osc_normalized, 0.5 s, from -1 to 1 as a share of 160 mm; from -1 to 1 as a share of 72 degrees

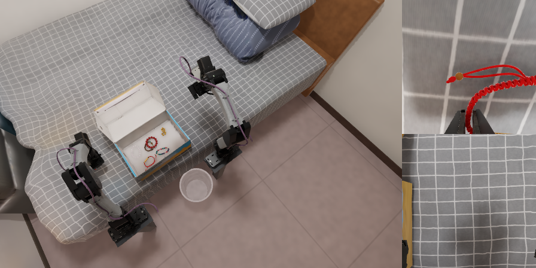R 276 -359 507, 47 -1 -88, -1 -100 0, 90. L 362 285 241, -4 12 -99, 99 11 -2, 5. Camera -243 28 1460, 31 -23 -92, -60 -80 0

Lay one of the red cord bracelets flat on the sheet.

[0.000, 0.000, 0.000, 0.000, 0.000, 0.000, -1.00, -0.010, 0.006, -0.052, 0.002, 0.001, 0.002, 0.98]
